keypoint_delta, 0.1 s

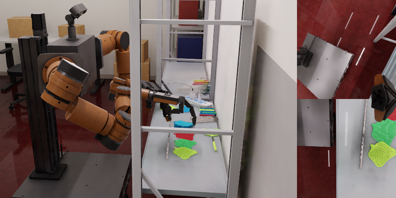R 140 708 1613, 0 100 0, -69 0 72, 112, tips -94 -59 161, -150 -178 146, -125 -198 142, -37 -90 43, -19 -109 34. L 30 826 2103, -17 98 -14, 43 20 88, 104, tips -93 60 159, -144 170 140, -119 191 140, -37 90 42, -19 109 34. Camera 851, 0 34 94, 100 0 0

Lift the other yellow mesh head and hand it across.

R500500500497500503503500497t501500500i499499500m500500500r500500500l500500501 L484500500497499496502501503t500500500i500500500r500500501l500500500
